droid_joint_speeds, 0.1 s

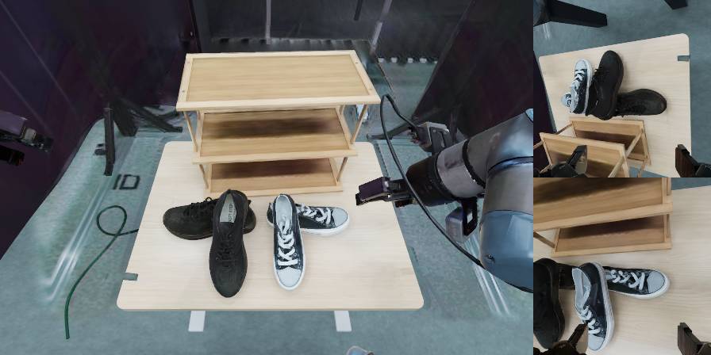R joints 64 -123 125 -101 -66 152, 371 -221 296, 30 30 -91, 11 -95 -28, 88. L joints 99 -111 101 -91 -120 12, 370 367 439, 25 -48 -84, 14 88 -46, 87. Camera 73 2 761, 61 0 -79, 0 -100 0

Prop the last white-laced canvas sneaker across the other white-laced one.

[-0.59, 0.44, -0.75, 0.96, 0.10, -0.78, 0.00, 0.00, 0.00, 0.00, 0.00, 0.00, 0.00, 0.00]
